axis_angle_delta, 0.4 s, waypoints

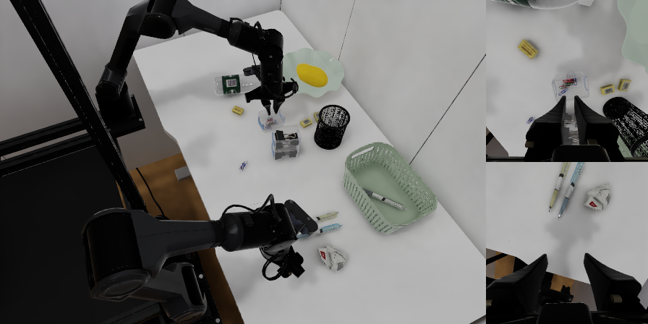R 206 -296 108, 14 10 -99, 31 -95 -5, 64. L 389 95 81, 6 -3 -100, 98 -17 6, 14. Camera 38 -514 883, 21 50 -84, 92 -40 -1

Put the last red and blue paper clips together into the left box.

right position: 0.0 0.0 0.0; rotation: -0.74 -0.37 0.56 0.2; gripper: 6.4
left position: -6.3 -3.1 0.2; rotation: 0.14 0.17 -0.98 12.4; gripper: 1.3
